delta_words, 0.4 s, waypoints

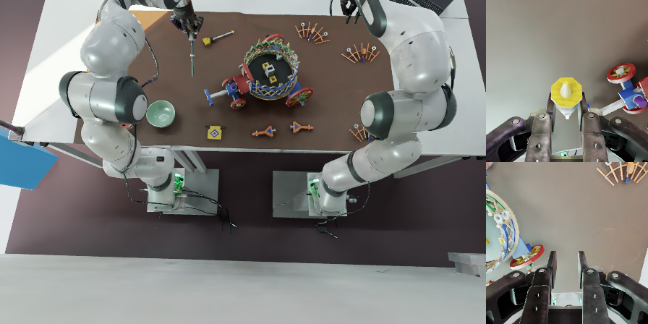R 406 767 751, 5 100 -2, 100 -5 -2, 26. L -217 882 783, 5 100 -3, 98 -5 -17, 26. Camera 1142, 0 97 25, 100 0 0

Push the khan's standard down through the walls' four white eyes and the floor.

R close 1 L right 151 up 71 near 13 tipaway 15 cw 2 tipright 2 close 25
